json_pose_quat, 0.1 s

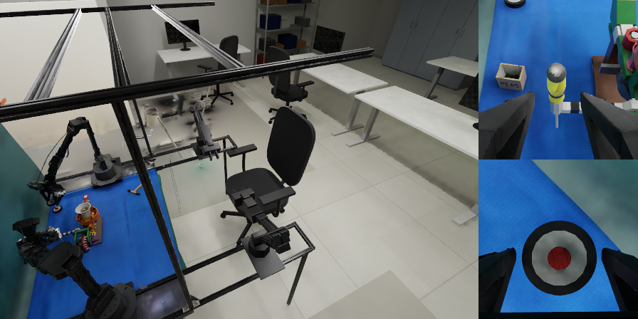R 297 -300 74, 34 36 -87, 73 -69 0, 65. L 209 76 216, -3 -87 -49, -100 3 1, 34. Camera -346 1033 1182, -32 -70 -63, -91 42 0
{"right": {"position": [0.297, -0.300, 0.074], "rotation": [0.102, -0.887, -0.382, -0.238], "gripper": 0.065}, "left": {"position": [0.209, 0.076, 0.216], "rotation": [0.364, 0.602, -0.619, 0.348], "gripper": 0.034}}

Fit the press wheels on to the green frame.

{"right": {"position": [0.298, -0.299, 0.075], "rotation": [0.102, -0.887, -0.381, -0.240], "gripper": 0.062}, "left": {"rotation": [0.364, 0.602, -0.619, 0.349], "gripper": 0.035}}
